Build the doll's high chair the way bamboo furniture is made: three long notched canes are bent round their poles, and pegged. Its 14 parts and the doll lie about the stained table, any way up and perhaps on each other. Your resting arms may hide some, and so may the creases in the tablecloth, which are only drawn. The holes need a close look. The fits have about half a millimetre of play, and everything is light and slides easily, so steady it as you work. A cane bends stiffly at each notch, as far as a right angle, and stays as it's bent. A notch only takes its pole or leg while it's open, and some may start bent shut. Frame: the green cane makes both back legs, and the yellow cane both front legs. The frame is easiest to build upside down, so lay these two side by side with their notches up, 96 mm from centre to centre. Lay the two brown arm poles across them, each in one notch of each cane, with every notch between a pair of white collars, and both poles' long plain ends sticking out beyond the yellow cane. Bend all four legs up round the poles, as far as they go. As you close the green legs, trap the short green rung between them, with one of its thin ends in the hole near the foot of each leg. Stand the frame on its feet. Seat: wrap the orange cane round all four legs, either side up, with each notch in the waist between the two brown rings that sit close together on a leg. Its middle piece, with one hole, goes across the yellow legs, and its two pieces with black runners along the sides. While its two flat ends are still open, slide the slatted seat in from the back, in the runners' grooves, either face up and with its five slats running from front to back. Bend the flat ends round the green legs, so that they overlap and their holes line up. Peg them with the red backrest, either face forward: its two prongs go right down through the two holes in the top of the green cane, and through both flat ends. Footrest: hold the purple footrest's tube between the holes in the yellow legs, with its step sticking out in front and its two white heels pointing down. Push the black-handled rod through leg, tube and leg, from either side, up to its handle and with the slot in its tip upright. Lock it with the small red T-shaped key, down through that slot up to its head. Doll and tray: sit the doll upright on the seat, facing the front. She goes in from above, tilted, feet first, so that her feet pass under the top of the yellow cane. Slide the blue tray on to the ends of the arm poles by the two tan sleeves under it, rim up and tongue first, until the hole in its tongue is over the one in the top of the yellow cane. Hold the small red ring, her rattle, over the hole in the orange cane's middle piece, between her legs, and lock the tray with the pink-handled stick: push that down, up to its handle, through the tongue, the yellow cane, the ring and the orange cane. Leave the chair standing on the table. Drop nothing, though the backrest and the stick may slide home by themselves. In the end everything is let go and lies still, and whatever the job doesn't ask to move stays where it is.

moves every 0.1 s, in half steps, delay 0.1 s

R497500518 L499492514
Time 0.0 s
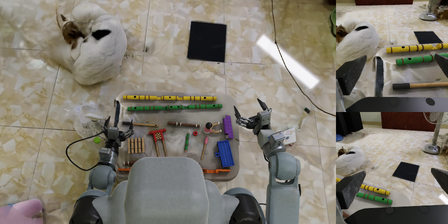C569 R576750362471528592595499530102e594759209 L445791361516529595599498484102e418765202

R492500536498498500500 L501482528
R484498575494496500500e590486585 L504456544494504500500
R479498607492494498500e616472624 L507438554488506497500e456540584
R470502621484486493500 L515412529472514497500e400522613
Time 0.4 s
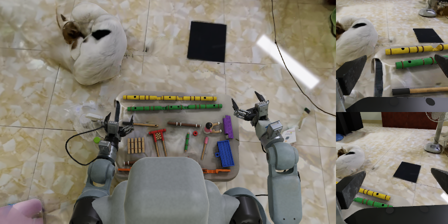C569 R573750375469532590595500533102e607754225 L446787368518535592598495483102e410766212

R466502624476482495500 L524410491454524496500
R466492612466476492500e651300684 L525392481454528498500
R469500595455468486500e619246686 L528414465434532499500e214218732
R498498548453470482500 L528408451420538500500e259146742
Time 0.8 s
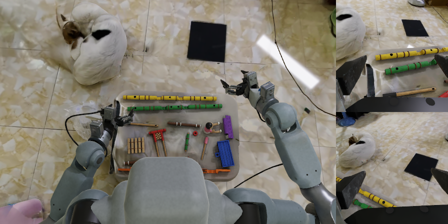C569 R563749396456551574587505548102e629733256 L452773368534552579594482472102e382755237

R493502518461476488500e527306597 L510426454432528507500e322178689
R518494499447472483500e507234600 L487418445426522506500e372154652
R538492498455482486500e500262576 L462434460437512511500e421208598
R552490459439474479500e474200575 L452428462440494505500e457242566
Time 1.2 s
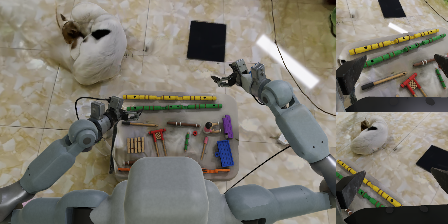C569 R549751397445560558578512561102e633712273 L465765363549568555586473457102e361727262

R578484462447482479500e471222551 L456440468448494501500e476276541
R604478469457492478500e473244525 L411444483454490506500e490232499
R633470481467502476500e474270499 L415452488460492504500e501238488
R630464455455494474500e445246511 L425430482444500501500e564106499
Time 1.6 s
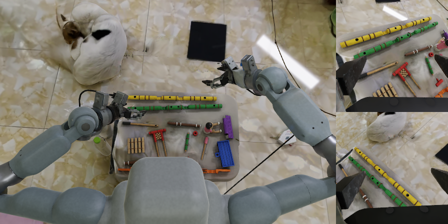C569 R542754392440570539569520569102e630691284 L468761359549576542584470456102e359707275

R617462412443482473500e417238516 L423424482440500499500e604070495
R598460379437474471500e393252523 L392418495442494505500e643042481
R591458396451482476500e403308511 L343420524453478514500e645066445
R567466433469492482500e430380500 L305420552467464520500e641104411
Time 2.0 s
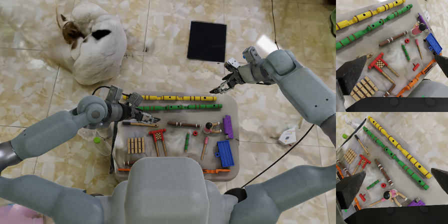C569 R551750374446584502560537571102e620663289 L484760347560578514571455446102e365683285

R531488478490498492500 L292420574481454519500e622172386
R508502494 L302420584493452518500e596252377
L336428578503458512500e566340391
L401452551508474506500e531428432
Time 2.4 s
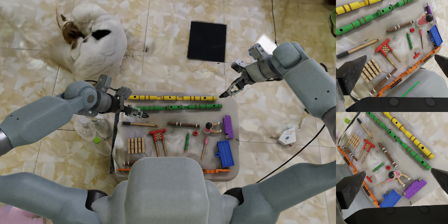C569 R555748371449586498561538570102e614652289 L462752354552584515582457462102e376650281

L469488512502490502500
hold
hold
hold
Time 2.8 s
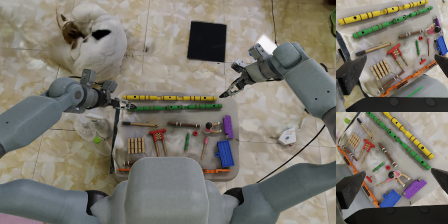C569 R555748371449586498560537570102e614652289 L458750356550585518584458466102e379644275

hold
R504516494502494498500
R509534488504488496500
R515572475508474492500e489498517
R522604465513462489500e493506522
R528622453513458487494
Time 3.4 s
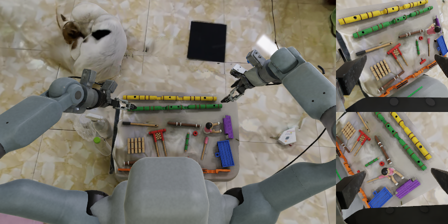C569 R559761368455589497548527584102e614653291 L458750356550585518584458466102e379643275

R524622453515456489494
R524622453515456489491
R524622453513456489494
R524620451513458489495e519552519
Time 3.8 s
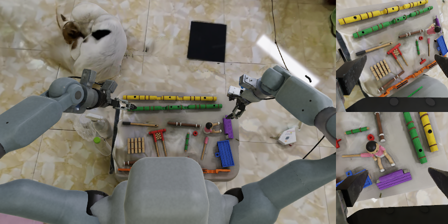C569 R566786360465594496519511598093e615659295 L458750356550585518584458466102e379643275

R522616453513460489500e521556515
R508584464508470494500
R503554474504480496500
R505526488502492498500
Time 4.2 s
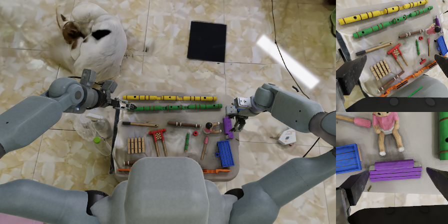C569 R570803354472596497496502600091e617666298 L458750356550585518584458466102e379643275

R500510492
hold
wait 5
R496512500500500500495
R492522500500500500495
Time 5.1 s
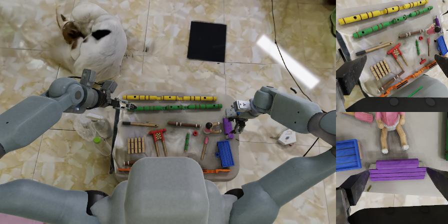C569 R569805353472596497496502600089e617668299 L458750356550585518584458466102e379643274

R492524498
R494518500
R496510500
R498508500
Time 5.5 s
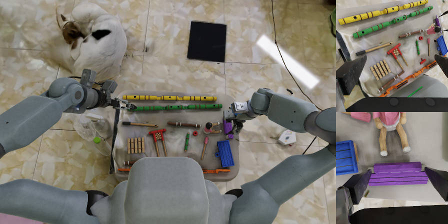C569 R568809352472596496496503600086e616669302 L458750356550585518584458466102e379643274

R496512500
R496514500
R496514498
R498510500
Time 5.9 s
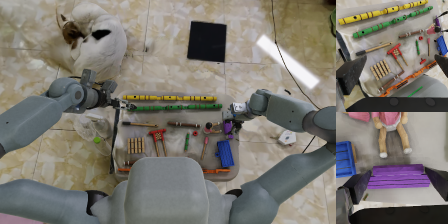C569 R567811352472596496496503600086e616670303 L458750356550585518584458466102e379643274

R500506500500500500482
R500502502500500500482
R500500500500500500487
R500500500500500500490
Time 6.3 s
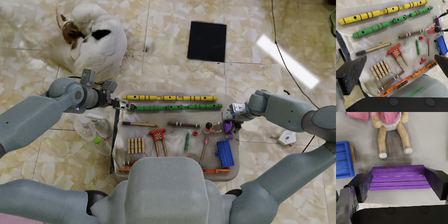C569 R567812353472596496496503600078e616671304 L458750356550585518584458466102e379643274

R500500500500500500490
R500500500500500500490
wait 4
R500490500
R500480500
R500450500
R500428500
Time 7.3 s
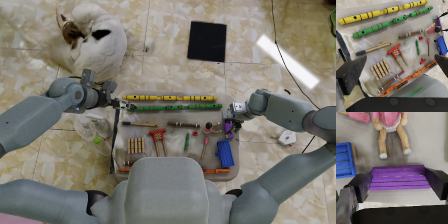C569 R567808352472596495496503600079e616668301 L458750356550585518584458466102e379643274

R476402497
R457388488e517464439
R421406474e512474455
R396430467
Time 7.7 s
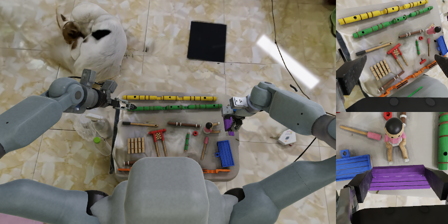C569 R559789350472596496497503600079e617661294 L458750356550585518584458466102e379643274

R380462452
R376484452
R377508446e471508553
R379522444e463516568
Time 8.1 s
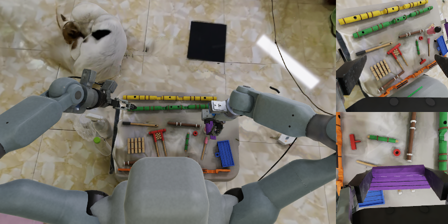C569 R535784342472596498497502600079e612659299 L458750356550585518584458466102e379643274

R381538444
R385548446
R395566447
R402576451e407540599
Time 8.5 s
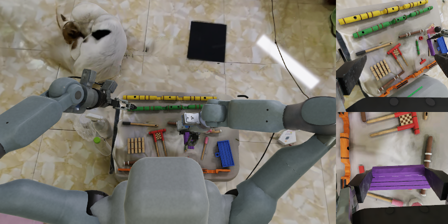C569 R511794333472596498497501600079e601664315 L458750356550585518584458466102e379643274

R436582463e414538580
R467582480
R492566492
R498546492
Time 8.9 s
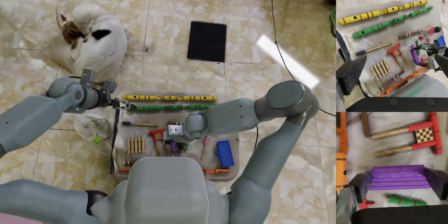C569 R502809328471596496496503600079e588672328 L458750356550585518584458466102e379643274

R502522500e475498511
R502508500e480486505
R506500504
R504500504
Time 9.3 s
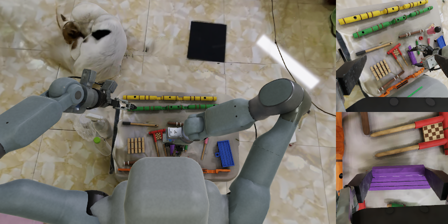C569 R502812327471596496495503600079e585673330 L458750356550585518584458466102e379643274

R504500504
hold
hold
R502500502500500500514
R500500500500500500507
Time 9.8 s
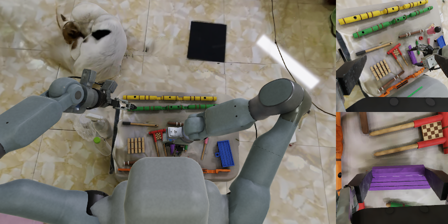C569 R502812328472596496496503600080e585673330 L458750356550585518584458466102e379643274

hold
hold
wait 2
R502490500
R504482500
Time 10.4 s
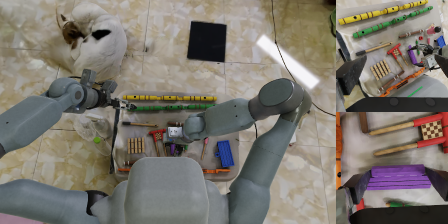C569 R502811328472596496496503600085e586672329 L458750356550585518584458466102e379643274

R510464503
R514450503e503442472
R514466547e497454482
R516490589502500502500
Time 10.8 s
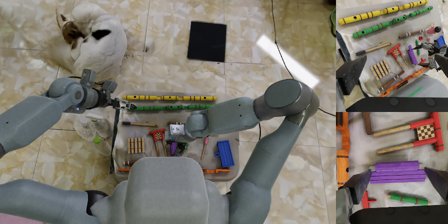C569 R504804330471596495495504600085e587667327 L458750356550585518584458466102e379643274

R516504623502504504476
R516508627502504502476
R516512629502504502461
R514512627500504504473e499544520
